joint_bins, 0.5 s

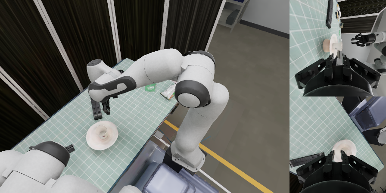R joints 10 -3 9 -130 11 120 98, 450 -65 228, -15 11 -98, -75 63 19, 24. L joints 11 30 13 -118 -58 81 21, 460 220 150, -17 -95 -25, -4 -24 97, 30. Camera -57 167 1049, 40 -45 -80, -75 -67 0

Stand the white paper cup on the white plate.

done
